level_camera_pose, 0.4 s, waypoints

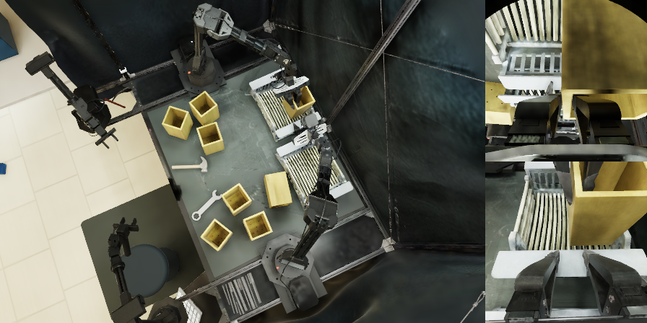R 245 1327 505, -36 54 76, 90 -2 44, 30. L 224 1278 561, 26 81 -53, 89 1 45, 7. Camera 1426, 0 97 24, 100 0 0
R561832376464554576590498544030 L556819390526581447589501545007

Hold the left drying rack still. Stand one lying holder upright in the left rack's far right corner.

R560834375463555574589500545030 L556824391525581448589501545000
